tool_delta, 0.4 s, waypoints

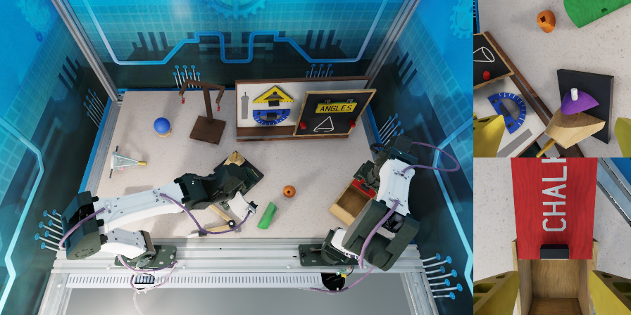R 443 834 373, 16 97 18, 74 0 -67, 54. L 14 788 339, 51 75 41, -63 65 -42, 86. Camera 961, -1 87 50, 100 1 0

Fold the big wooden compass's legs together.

R494501493500500500501 L513540498456470466501
